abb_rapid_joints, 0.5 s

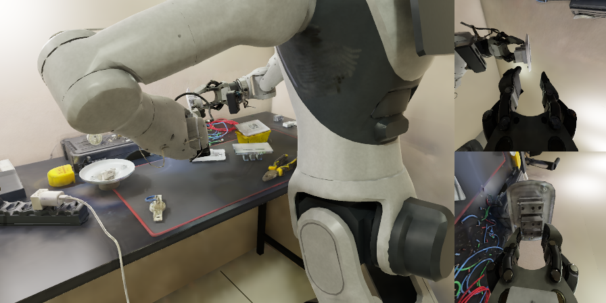R joints 15 -69 -52 -83 -74 36 -18, 495 57 170, 31 93 -17, 11 14 98, 43. L joints 64 -22 -21 -120 -152 -18 -33, 398 155 172, 84 -54 -2, 54 83 -15, 35. Camera -419 628 420, 74 -56 -38, -61 -80 0
T_ROB_R: MoveAbsJ [14.8,-69.0,-51.8,-82.5,-74.2,35.9,-18.5], vmax, fine, tool0;
T_ROB_R: g_MoveTo 43.4;
T_ROB_L: MoveAbsJ [64.2,-21.8,-21.0,-119.7,-152.1,-18.0,-32.8], vmax, fine, tool0;
T_ROB_L: g_MoveTo 35.1;

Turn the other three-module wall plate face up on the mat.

T_ROB_R: MoveAbsJ [13.4,-68.6,-49.6,-82.0,-75.5,35.1,-18.0], vmax, fine, tool0;
T_ROB_R: g_MoveTo 21.9;
T_ROB_L: MoveAbsJ [63.8,-22.4,-21.1,-119.5,-152.1,-18.0,-32.2], vmax, fine, tool0;
T_ROB_L: g_MoveTo 34.6;
